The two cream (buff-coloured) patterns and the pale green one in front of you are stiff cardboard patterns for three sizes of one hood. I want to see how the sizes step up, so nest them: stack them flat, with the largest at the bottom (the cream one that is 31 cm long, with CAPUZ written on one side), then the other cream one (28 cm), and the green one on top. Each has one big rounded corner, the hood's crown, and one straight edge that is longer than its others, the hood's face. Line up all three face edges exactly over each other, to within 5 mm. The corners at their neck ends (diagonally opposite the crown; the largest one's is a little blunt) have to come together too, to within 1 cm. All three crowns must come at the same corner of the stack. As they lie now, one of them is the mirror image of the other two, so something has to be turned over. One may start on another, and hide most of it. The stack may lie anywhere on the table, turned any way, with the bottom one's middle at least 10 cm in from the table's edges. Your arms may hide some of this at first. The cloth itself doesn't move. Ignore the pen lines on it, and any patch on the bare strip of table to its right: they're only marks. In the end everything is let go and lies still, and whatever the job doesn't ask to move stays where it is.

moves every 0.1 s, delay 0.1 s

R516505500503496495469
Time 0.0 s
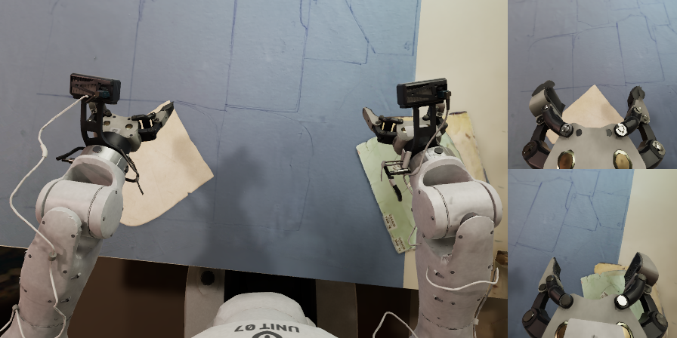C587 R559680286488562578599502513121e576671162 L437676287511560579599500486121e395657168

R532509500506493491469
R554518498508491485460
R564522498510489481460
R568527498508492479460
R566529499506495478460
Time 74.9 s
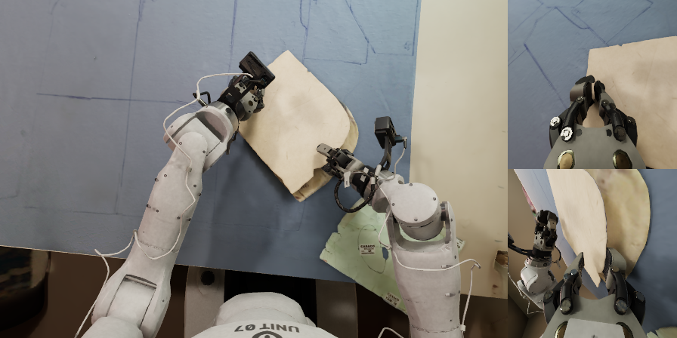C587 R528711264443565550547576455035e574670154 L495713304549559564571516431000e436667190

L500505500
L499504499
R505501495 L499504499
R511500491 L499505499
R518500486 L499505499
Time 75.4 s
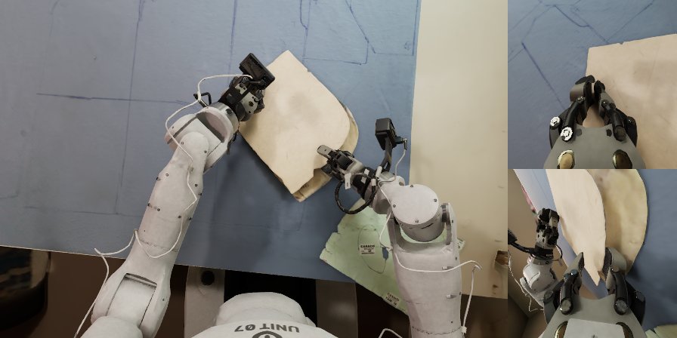C587 R530712262443565550547576455035e575669151 L495715304549559565571516431000e436667190

R521500484 L499505498
R521495483 L499499499
R521489483 L500492500
R514483490 L490484510
R508481495 L480478520
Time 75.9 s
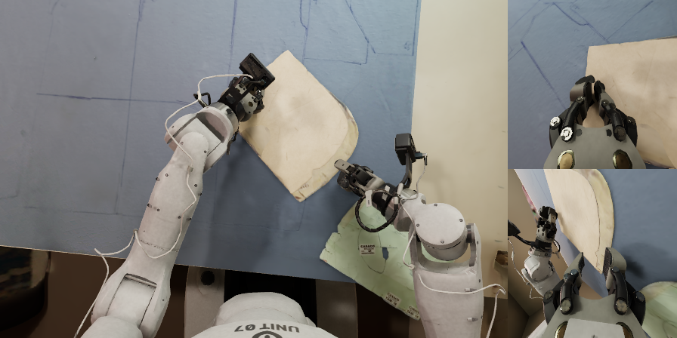C587 R538708255443565550547576455035e579666144 L494714304549560564571516431000e436666191

R505475498 L466470532
R506471497501501500500 L461466536
R505476498 L467472531
R503484499 L477480522
R502493500 L490491509
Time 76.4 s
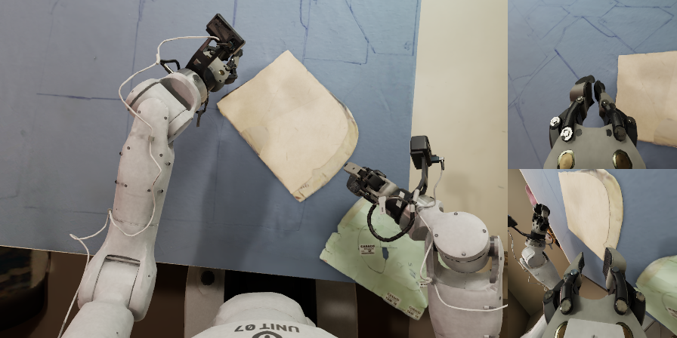C587 R540697253443565551547576455035e581664142 L480701317549559564571516431000e431663200

R501497500 L496496504
hold
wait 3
R507503485501503500500 L497498492502496498500
R514506468503505501500 L493496484503491495500
R522511448503507502505 L490496472505487493500
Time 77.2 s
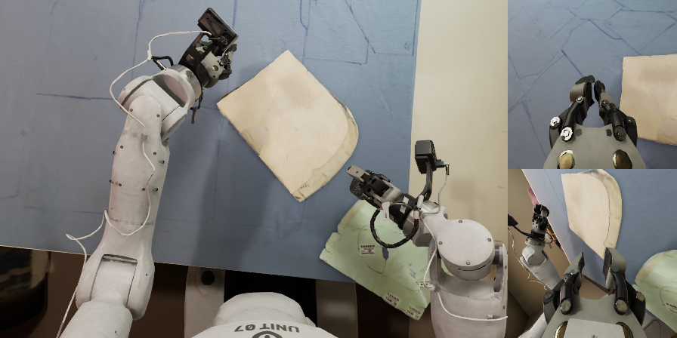C587 R542696247444563554546578457035e577658133 L477699317546557568575516436000e431664195

R527514437503509503505 L488494467507485492500
R530516430502510502506 L487494463508484492500
R531517429502510502500 L486494463509484492500
R532515430502510502505 L486493462508485492500
R533516430501511502500 L485494462507485492500
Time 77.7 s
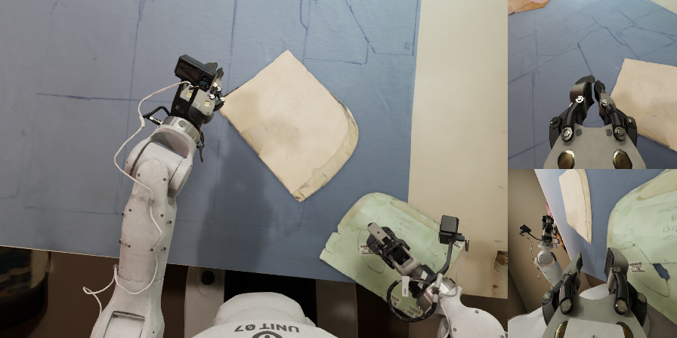C587 R554701216450554568536584459043e562635107 L470694301531539586592512462000e434668169

R534514430500511502500 L483492463507487490500
R535512430499511502500e472466489 L482492462506488489500
R535511431499511502500e476476494 L479492463505488489500
R536510433499511502500 L480491463506489489500e504485456
R534511435499510503500 L480492464506490490500e502484460
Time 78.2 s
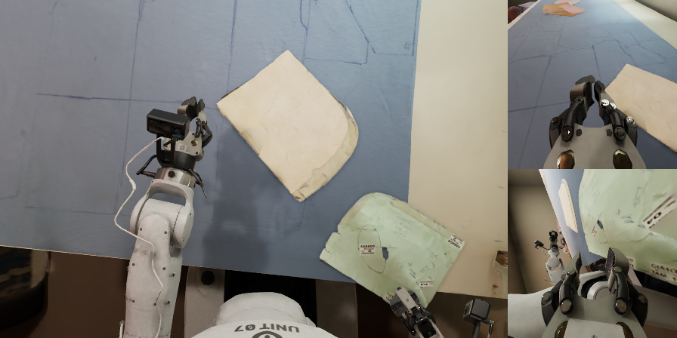C587 R570705182460549577524587457045e551619101 L460688285517523596599496483000e438665146

R532512437500510503500 L482493465505491491500
R522523455499507502500e497516504 L486495475504493493500
R514533472499504501500e496530507 L491497484502495496500
R506529494501503500500 L495499493
R502523501 L498499497
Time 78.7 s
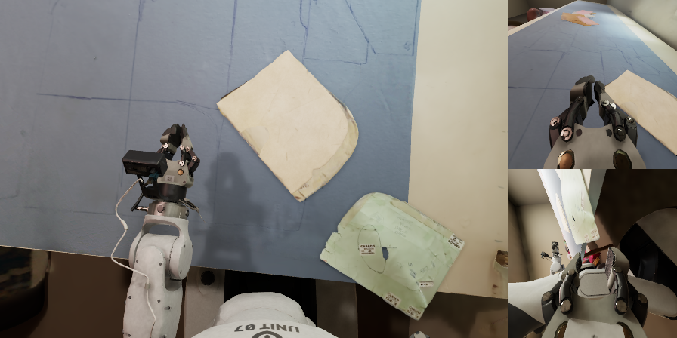C587 R578716162467549581517587454045e551622101 L455686274510517598599487493000e439659134

R501511504
R500504503
hold
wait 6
R495500511502498501500
R490500522504495501500
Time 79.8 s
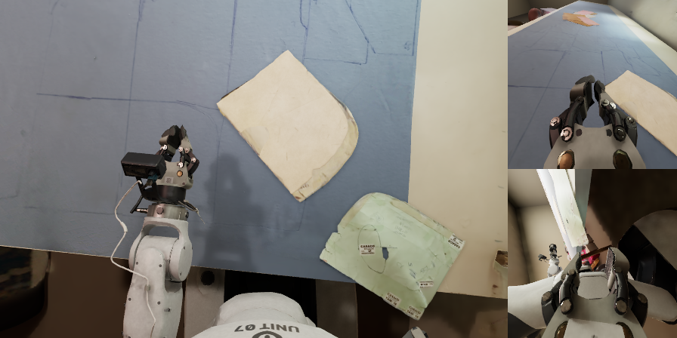C587 R578719164467548581517588455045e551626103 L455686274509517598599486493000e440659134

R486500532503496501495
R485499535501499501495
R488498527501500500477
R492498518501500500479
R496488508504500502478
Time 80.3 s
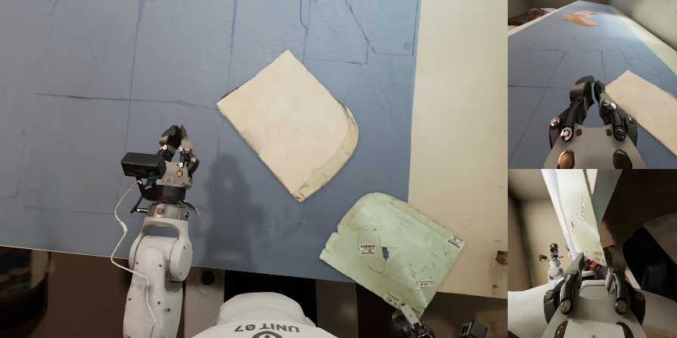C587 R573719177463546581518589458029e550629104 L455686274509517598599486493000e440659134

R498476504508500504488
R498472500508500504488
R498472500508499504493
R497472502508499504491
R497473503507499504493
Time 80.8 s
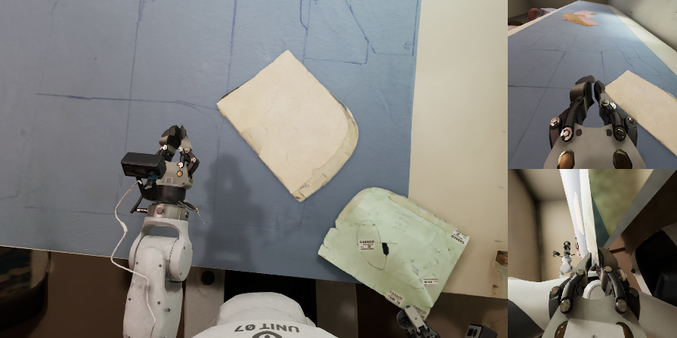C587 R572707180462531587512595471007e550626103 L455686274509517598599486493000e440659134

R496471503504499502495 L500500500501501499514
R496468503 L501499500501501498505
R491464519500496502500 L504498497504501494506
R485463534499493503500 L507495494508502488500
R477465551500490503497 L510495490510504483513
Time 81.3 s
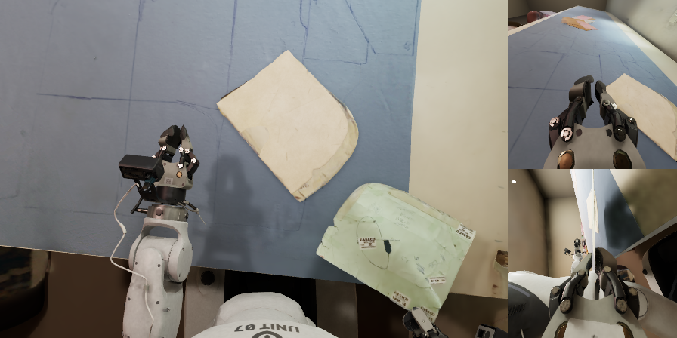C587 R568690188456525586508597476005e552621101 L456683273512509599597477490005e439659134

R473469558500489503497 L511494489511505481512
R471469564501488504497e519530508 L511494489512506480517
R470468564501488504497e526539514 L511494489512507480511
R471467565502488504497 L510493489511508480517
R470468564502487504497 L511492489510509479512
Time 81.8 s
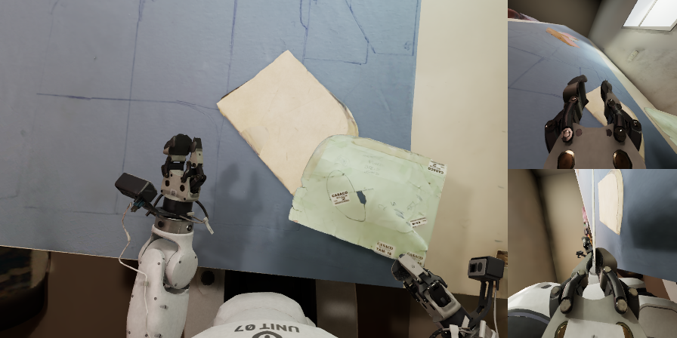C587 R557678216441524577505596474004e560630105 L462678268521485597583451474027e439659133

R467471563504489503497 L512492491509511479515
R464472561506491503497 L513492493507511479509
R454479554513495503497 L515493497502512478506
R447486550520499502497 L518493500498513476500
R441492546521502503497e468539536 L519493503496513476500
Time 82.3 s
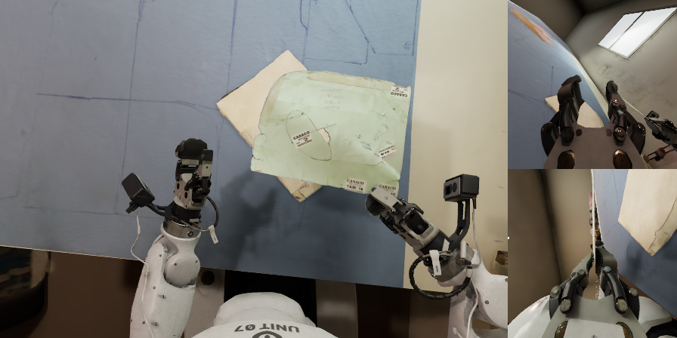C587 R540667246431513571505599487004e574653123 L468673264529467590551426456043e436661137

R439493545522504503497e459535536 L519492504495513477500e482504509
R438492545523506503497 L520492503494513477500e478504510
R438494544523507502497 L521492503494514477500
R447495537519506501497 L521490508495512481500
R456496530515505501497 L519488514496510485500
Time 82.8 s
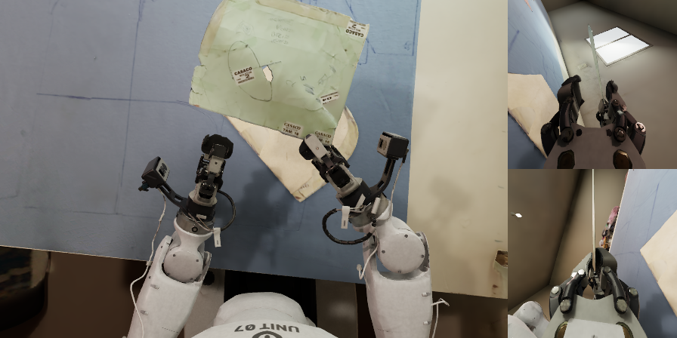C587 R512665269438483577507596526004e557668141 L478669265535465587506408461044e430663142

R476497518508503501497 L513489516498505491500
R489499508 L508491515500502497500
R499499503 L503496509
L500498504
hold
